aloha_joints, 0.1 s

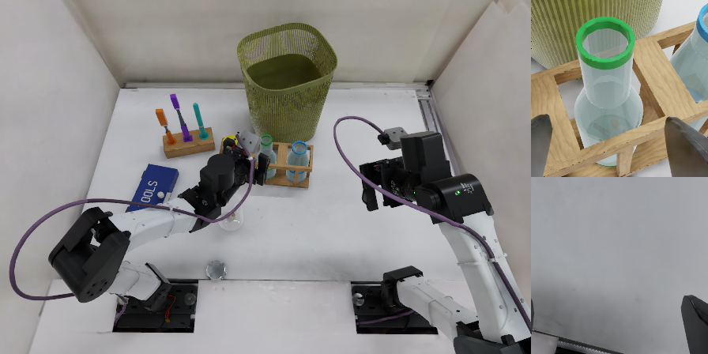R joints 15 53 68 -66 -1 0, 199 -246 236, 59 18 -79, 28 -96 -1, 81. L joints -43 79 37 33 -13 -3, 339 46 177, 86 -48 -17, -48 -88 1, 60. Camera -167 14 940, 50 1 -87, 0 -100 -1
[-0.747, 1.387, 0.647, 0.578, -0.235, -0.048, 0.67, 0.270, 0.919, 1.188, -1.159, -0.012, 0.001, 0.91]

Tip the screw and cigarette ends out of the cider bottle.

[-0.744, 1.422, 0.642, 0.668, -0.244, -0.026, 0.68, 0.221, 0.901, 1.180, -1.206, -0.057, -0.074, 0.91]
